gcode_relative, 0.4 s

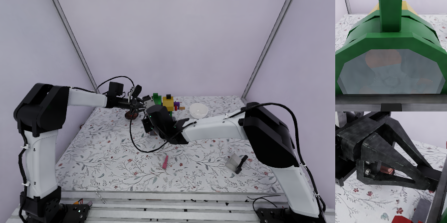R 373 118 163, 79 51 -34, 54 -84 -1, 0. L 450 128 161, 6 -97 -25, -100 -6 1, 16. Camera -74 2 598, 74 3 -67, 2 -100 -2

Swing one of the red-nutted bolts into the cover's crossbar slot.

T1 G91 G1 X-8.1 Y-4.9 Z3.4 A0.1 B0.0 C0.1 S0.0
T2 G91 G1 X-1.6 Y-0.5 Z0.7 A0.2 B0.1 C-0.2 S0.0
